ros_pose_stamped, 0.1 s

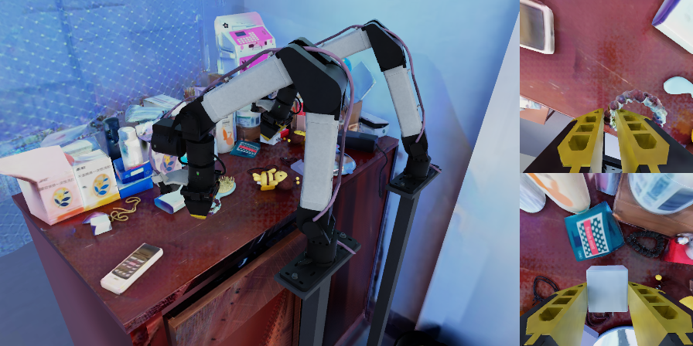R 417 -63 67, 33 8 -94, 22 -97 0, 46. L 248 358 62, 5 3 -100, 57 -82 1, 14. Camera -322 770 564, 60 -63 -50, -73 -69 0
right_pose: {position: {x: 0.4170, y: -0.0628, z: 0.0666}, orientation: {x: -0.979, y: -0.110, z: -0.171, w: 0.020}}
right_gripper: {position: 0.0461}
left_pose: {position: {x: 0.2480, y: 0.3582, z: 0.0622}, orientation: {x: -0.953, y: -0.301, z: -0.028, w: 0.005}}
left_gripper: {position: 0.0137}

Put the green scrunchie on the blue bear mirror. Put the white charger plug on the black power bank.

right_pose: {position: {x: 0.4150, y: -0.0660, z: 0.0850}, orientation: {x: -0.979, y: -0.110, z: -0.173, w: 0.020}}
right_gripper: {position: 0.0353}
left_pose: {position: {x: 0.2417, y: 0.3536, z: 0.0746}, orientation: {x: -0.953, y: -0.301, z: -0.011, w: 0.001}}
left_gripper: {position: 0.0000}
